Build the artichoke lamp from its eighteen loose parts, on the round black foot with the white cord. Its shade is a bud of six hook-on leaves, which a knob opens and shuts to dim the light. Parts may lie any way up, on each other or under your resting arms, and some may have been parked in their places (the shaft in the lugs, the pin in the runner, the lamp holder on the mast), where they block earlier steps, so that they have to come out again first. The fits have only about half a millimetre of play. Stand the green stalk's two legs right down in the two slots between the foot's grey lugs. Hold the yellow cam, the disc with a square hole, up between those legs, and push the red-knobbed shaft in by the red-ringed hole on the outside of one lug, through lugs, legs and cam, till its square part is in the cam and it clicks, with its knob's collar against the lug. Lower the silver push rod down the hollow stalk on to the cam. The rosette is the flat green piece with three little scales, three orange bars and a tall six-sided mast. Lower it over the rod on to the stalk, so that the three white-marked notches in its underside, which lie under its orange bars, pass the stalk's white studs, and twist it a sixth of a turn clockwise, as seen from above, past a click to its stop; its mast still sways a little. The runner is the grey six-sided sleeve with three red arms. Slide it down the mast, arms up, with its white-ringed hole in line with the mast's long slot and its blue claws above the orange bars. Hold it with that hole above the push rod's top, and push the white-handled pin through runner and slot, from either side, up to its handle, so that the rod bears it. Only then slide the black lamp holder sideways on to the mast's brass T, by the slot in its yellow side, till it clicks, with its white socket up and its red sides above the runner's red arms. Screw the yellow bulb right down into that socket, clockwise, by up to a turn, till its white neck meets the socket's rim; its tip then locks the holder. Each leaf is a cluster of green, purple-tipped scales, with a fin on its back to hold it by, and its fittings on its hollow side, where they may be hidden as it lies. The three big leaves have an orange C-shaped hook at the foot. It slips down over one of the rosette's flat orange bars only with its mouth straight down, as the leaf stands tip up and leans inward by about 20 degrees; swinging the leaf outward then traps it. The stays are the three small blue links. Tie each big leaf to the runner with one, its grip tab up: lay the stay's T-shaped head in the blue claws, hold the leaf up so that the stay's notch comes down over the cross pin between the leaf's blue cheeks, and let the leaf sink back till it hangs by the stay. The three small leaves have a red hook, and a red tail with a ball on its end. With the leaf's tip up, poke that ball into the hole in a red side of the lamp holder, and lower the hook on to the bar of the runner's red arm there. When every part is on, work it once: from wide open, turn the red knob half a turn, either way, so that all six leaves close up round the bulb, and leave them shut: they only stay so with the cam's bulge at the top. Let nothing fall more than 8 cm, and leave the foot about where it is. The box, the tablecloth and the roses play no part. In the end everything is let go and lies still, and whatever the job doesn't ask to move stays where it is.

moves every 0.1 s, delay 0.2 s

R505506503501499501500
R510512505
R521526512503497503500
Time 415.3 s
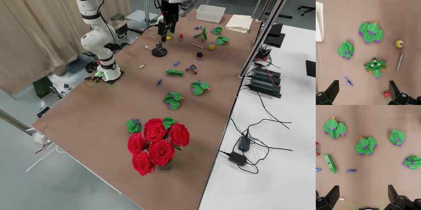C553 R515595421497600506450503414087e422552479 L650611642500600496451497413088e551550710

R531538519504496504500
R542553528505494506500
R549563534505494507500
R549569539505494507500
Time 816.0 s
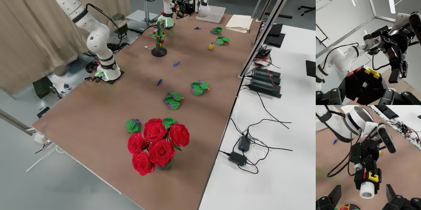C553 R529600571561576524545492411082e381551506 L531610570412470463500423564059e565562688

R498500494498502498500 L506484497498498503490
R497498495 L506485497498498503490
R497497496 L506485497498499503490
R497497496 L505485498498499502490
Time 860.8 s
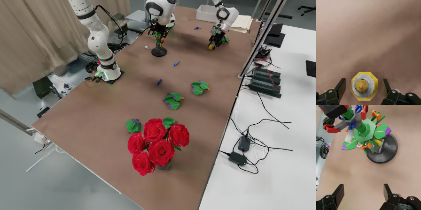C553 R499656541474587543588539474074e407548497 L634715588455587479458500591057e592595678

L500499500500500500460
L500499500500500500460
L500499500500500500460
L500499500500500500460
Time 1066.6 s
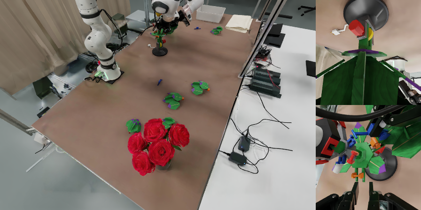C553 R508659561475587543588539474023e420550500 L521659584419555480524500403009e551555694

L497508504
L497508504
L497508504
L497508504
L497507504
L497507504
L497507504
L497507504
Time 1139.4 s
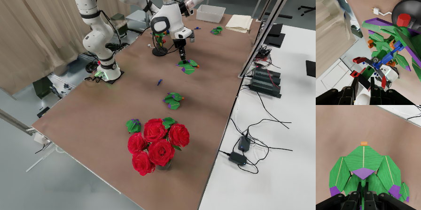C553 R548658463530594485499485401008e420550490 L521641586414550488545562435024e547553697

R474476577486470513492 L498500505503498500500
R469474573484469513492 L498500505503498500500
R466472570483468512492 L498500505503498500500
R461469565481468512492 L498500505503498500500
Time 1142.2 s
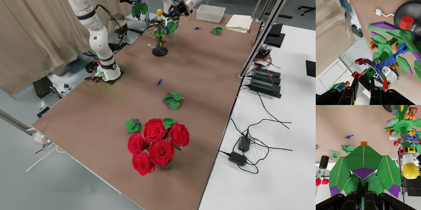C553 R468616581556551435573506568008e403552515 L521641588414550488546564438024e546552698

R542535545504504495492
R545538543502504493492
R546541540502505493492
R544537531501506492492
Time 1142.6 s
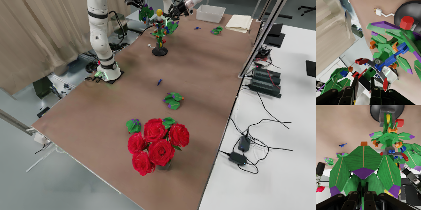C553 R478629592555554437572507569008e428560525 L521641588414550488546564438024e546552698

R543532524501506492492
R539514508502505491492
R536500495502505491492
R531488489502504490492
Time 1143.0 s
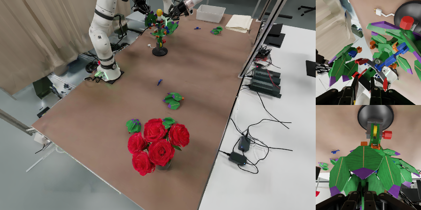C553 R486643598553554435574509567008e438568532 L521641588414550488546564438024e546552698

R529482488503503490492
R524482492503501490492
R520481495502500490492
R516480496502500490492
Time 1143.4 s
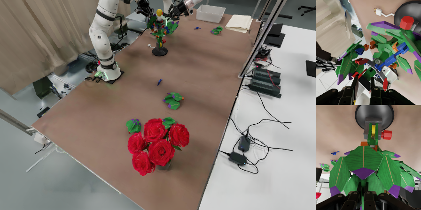C553 R491645595550555433576509565008e441570532 L521641588414550488546564438024e546552698

R514480497501499490492
R514480497501499490492
R514480496501500490492
R514480496501500490492
R514480496501500490492
R514480496501500490492
R514480496501500490492
R512482496501500491492
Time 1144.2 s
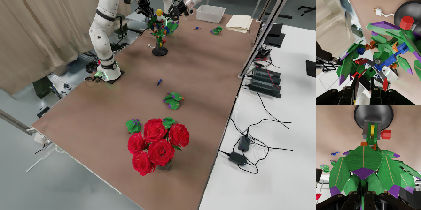C553 R492644595551555434576508565008e441570532 L521641588414550488546564438024e546552698

R508487496501500493492
R504493496501500495492
R502498498501500496492
R502500499
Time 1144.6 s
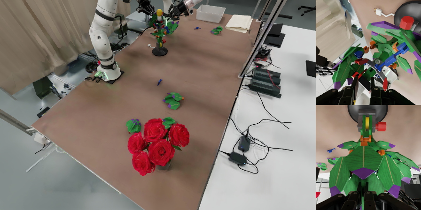C553 R494640594554552434576503565008e440568531 L521641588414550488546564438024e546552698

R502501500
R503501501
R503500501
R502500501
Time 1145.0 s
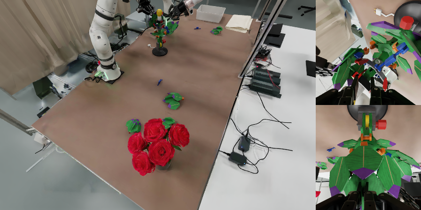C553 R494640594555551434576502565008e439568530 L521641588414550488546564438024e546552698

hold
hold
hold
hold
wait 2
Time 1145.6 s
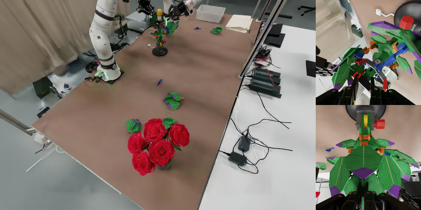C553 R495640594556551435576501565008e439568530 L521641588414550488546564438024e546552698

hold
R500502500
R501504499
R501506499
R501507499
R501505500
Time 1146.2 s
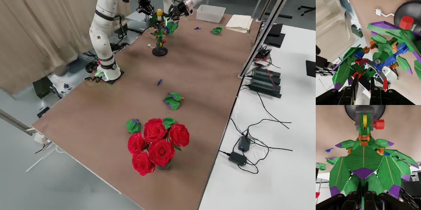C553 R495641594556551435576500565008e440568530 L521641588414550488546564438024e546552698

R501503500
R500502501
R500502501
R500502501
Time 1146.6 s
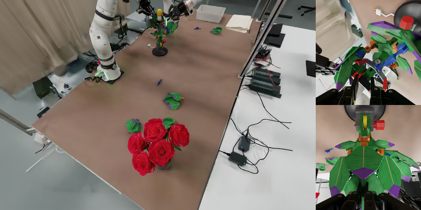C553 R495641594556551435576500565008e440568530 L521641588414550488546564438024e546552698

R500502501
R500502501
R500502501
R500502501
R500502501
R500502501
R500502501
R500502501
R500504501
R500505501
R500507501
R500507501
R500508501
R499508502
R499507502
R499505502
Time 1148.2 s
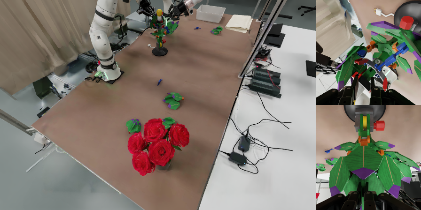C553 R495643593556551435576500565008e440568530 L521641588414550488546564438024e546552698

R500504502
R500503502
R500503502
R500503502
R500503502
R500502502
R500501502
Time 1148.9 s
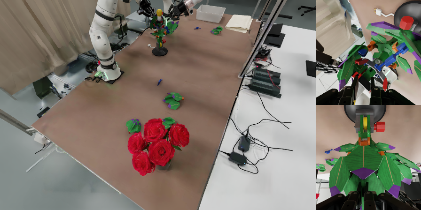C553 R495644593556551435576500565008e440568530 L521641588414550488546564438024e546552698

hold
hold
R500498501
R500498501
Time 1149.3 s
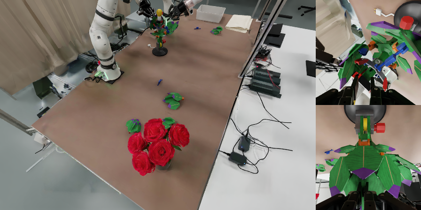C553 R495644594556551435576500565008e440569531 L521641588414550488546564438024e546552698

R500498501
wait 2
R500501500
R499504500
R499506500
R499507500
R500507500
R500506500
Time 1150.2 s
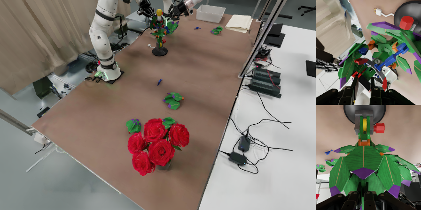C553 R495645594556551435576500565008e441569531 L521641588414550488546564438024e546552698

R500506500
R500505500
R500504500
R500503500
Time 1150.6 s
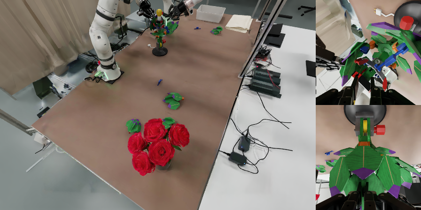C553 R495647594556551435576501565008e441570532 L521641588414550488546564438024e546552698

R500502500
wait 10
R497502504494500495492
R493501508488500490492
R489503512483500486492
R486505515481501485492
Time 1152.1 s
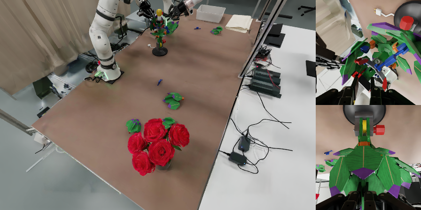C553 R495647595558546433575500566008e441572535 L521641588414550488546564438024e546552698

R486507515481502485492
R488507514482503485492
R489508513483504486492
R490509513483504486492
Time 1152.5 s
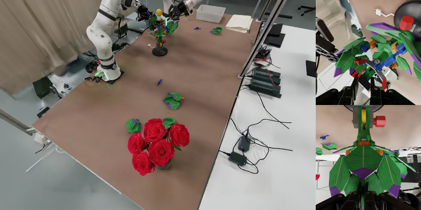C553 R491648599566521428574500568008e438582547 L521641588414550488546564438024e546552698

R491509512485504487492
R492509510486504489492
R494507508488504491492
R498503504492504495492
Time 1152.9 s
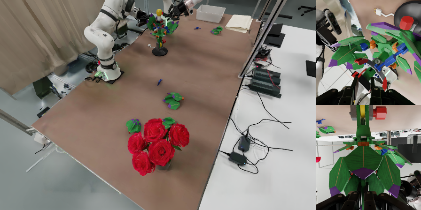C553 R487651603568497426574499568008e435594558 L521641588414550488546564438024e546552698

R499501503493504496492
R500500502493504497492
R500500502492504496492
R499501503490504495492
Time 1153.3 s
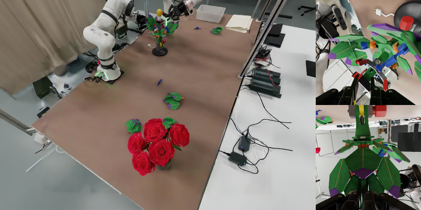C553 R486654605567486427574499568008e432602564 L521641588414550488546564438024e546552698

R499500502492504496492
R500498501495504498492
R501496500497504500492
R502493499499504502492
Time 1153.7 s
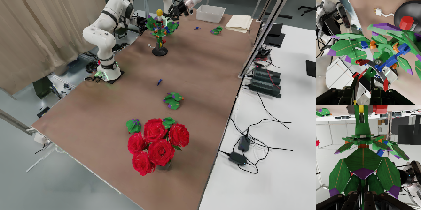C553 R485656606566476429573499568008e430607566 L521641588414550488546564438024e546552698

R502492498499504502492
R502492498499504502492
R502492498499504502492
R502492498499504502492
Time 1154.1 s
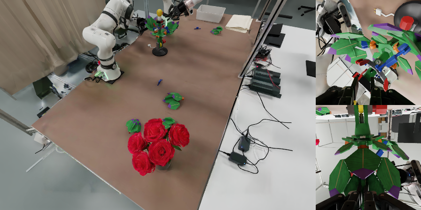C553 R485656606565476428574499568008e430608567 L521641588414550488546564438024e546552698

R502492498499504502492
R502492498499504502492
R502492498499504502492
R501493498499504502492
R500493497499503501492
R499495497
R498496497
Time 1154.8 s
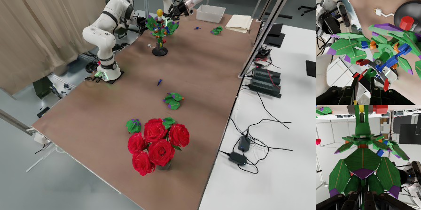C553 R486655606564477427575500566008e430608567 L521641588414550488546564438024e546552698

R498496497
R498496497
R498496497
R498497497
R498497498
R498498499
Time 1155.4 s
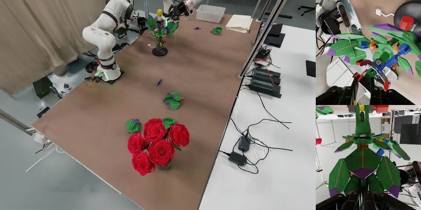C553 R486655606563476426576500565008e430608567 L521641588414550488546564438024e546552698

R498498499
R498498499
R498498499
R498498499
R498498499
R498498499
R498499499
R498499499
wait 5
R499500500500500501515
R499500500500500501515
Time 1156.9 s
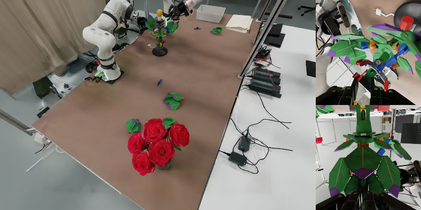C553 R486654606563476426576501565008e430608567 L521641588414550488546564438024e546552698

R499500500500500501515
hold
R500502501
R500502501
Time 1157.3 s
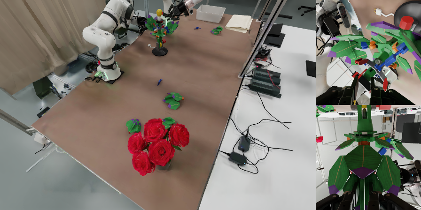C553 R485654605562475426577501564023e430608567 L521641588414550488546564438024e546552698

R500502501
hold
hold
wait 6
R497500504
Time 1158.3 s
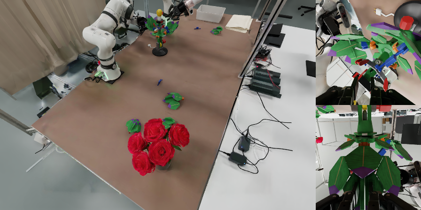C553 R485654606563476426576502565023e430608567 L521641588414550488546564438024e546552698

R493502508
R490503512
R488504514
R487506516
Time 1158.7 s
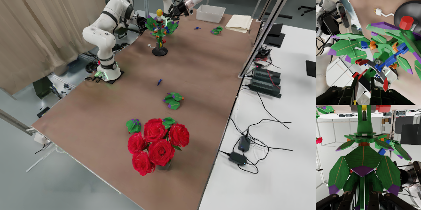C553 R484654607564477427576501565023e429608567 L521641588414550488546564438024e546552698

R488509516
R489511516
R489512515499502498500
R489512516499502498500
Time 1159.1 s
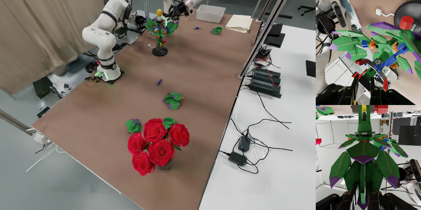C553 R480654611565479427575502567023e426610569 L521641588414550488546564438024e546552698

R489511516498502497500
R492508512498502497500
R493507512498502497500
R494505511498502496500
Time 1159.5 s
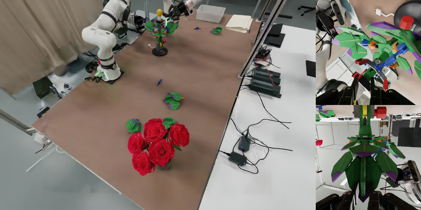C553 R476657615566480427575502567023e422614571 L521641588414550488546564438024e546552698

R494504511498502496500
R496503509498502496500
R496503509497502496500
R495503509497502496500
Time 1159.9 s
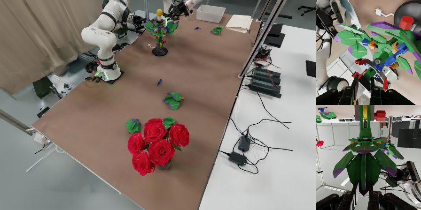C553 R475658617565481427575502566023e419617572 L521641588414550488546564438024e546552698

R495503509497502495500
R494503509497502495500
R495503507497502495500
R496502504497502495500
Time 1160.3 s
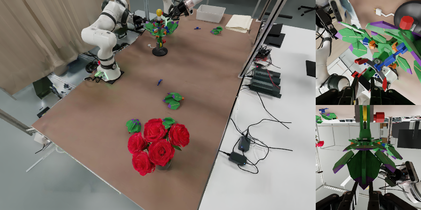C553 R473659619565481427575502566023e417620573 L521641588414550488546564438024e546552698

R497501502498502495500
R498500501497502495500
R499499501497502495500
R499499501497501495500
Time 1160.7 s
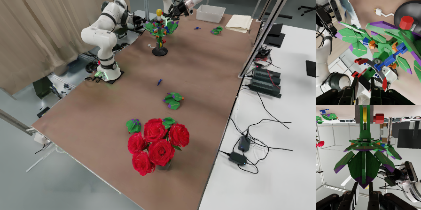C553 R473659620565481427575502566023e416622574 L521641588414550488546564438024e546552698

R499499501497501495500
R499499501497501495500
R497497505498498494500
R495495509500494492500
R491490517504487489500
R489486523507479485500
R505466517516480480500
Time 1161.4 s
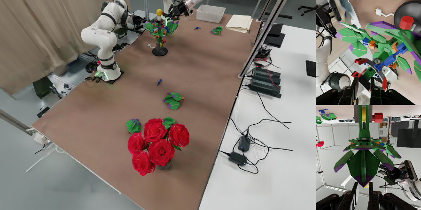C553 R471659622568480429572497570023e415620573 L521641588414550488546564438024e546552698

R523446507524483477500
R543430492530490475500
R558423481533495476500
R563424470533500476500
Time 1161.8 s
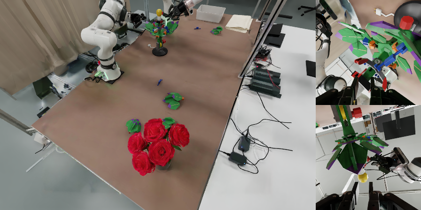C553 R475645625572481434558464573023e418609570 L521641588414550488546564438024e546552698

R561429464533502476500
R554434458532504475500
R548439456532505475500
R542441452532506475500
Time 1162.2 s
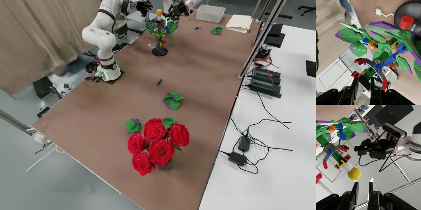C553 R493624616566488426549432555023e425595563 L521641588414550488546564438024e546552698

R540441450532507475500
R537441446531508474500
R536442443531509473500
R533444439530510472500
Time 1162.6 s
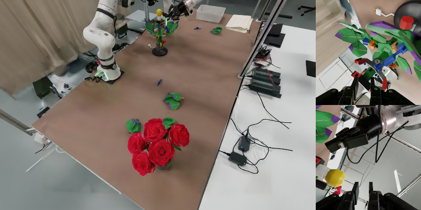C553 R506605601557499418531408523023e430583553 L521641588414550488546564438024e546552698

R531445436529511471500
R527446433529512470500
R524447432528512470500
R520448429528513469500
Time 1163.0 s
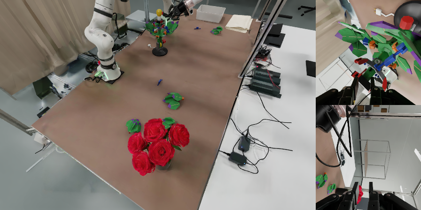C553 R517584579547513413499401485023e431570539 L521641588414550488546564438024e546552698

R517450427527514469500
R521462422527515468500
R525474419527516468500
R534505423524515472500
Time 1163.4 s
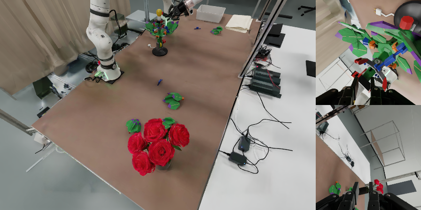C553 R522571560540525412470413461023e429562528 L521641588414550488546564438024e546552698

R540531429520514477500
R540557441514512484509
R538572451511510489509
R531580457509508493508
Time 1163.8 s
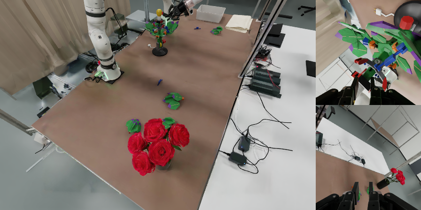C553 R533575539535539415444436447023e427556517 L521641588414550488546564438024e546552698

R526581459509508494500
R519579457510509495500
R514578455512510495500
R508577453513511495500
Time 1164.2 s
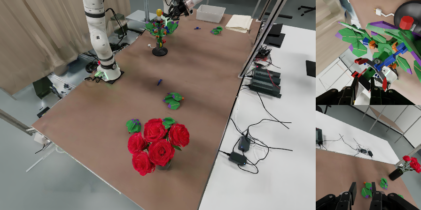C553 R542605526529549418435447446032e429555511 L521641588414550488546564438024e546552698

R504576452513513494500
R497575452514514494500
R493574452514516494500
R487574452515517494500
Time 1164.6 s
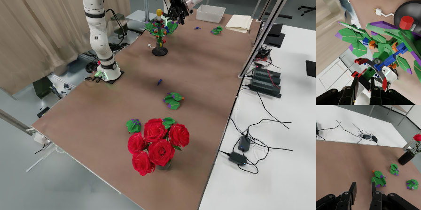C553 R544627514521559422426457447032e431555508 L521641588414550488546564438024e546552698

R483573452515519493500
R477572453515521492500
R472571453516523492500
R466570455516526492500
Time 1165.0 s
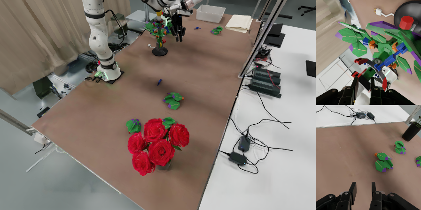C553 R540652501510571431414471457032e432555503 L521641588414550488546564438024e546552698

R463568456516527491500
R459564458515530491500
R456562461515531490500
R455555465514532490500
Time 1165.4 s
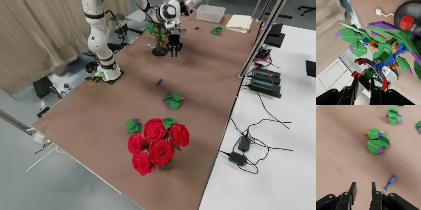C553 R529676488498583444403485481032e433555498 L521641588414550488546564438024e546552698

R455549469512531491500
R458540474510529492500
R462533478509527492500
R468525483507523493500
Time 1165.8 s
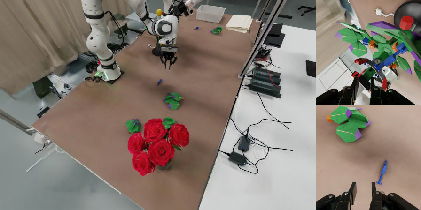C553 R516694478490591460401495514032e433555494 L521641588414550488546564438024e546552698

R472519485505520495500
R478513489503515496500
R483509491502511497500
R490504495501506498500
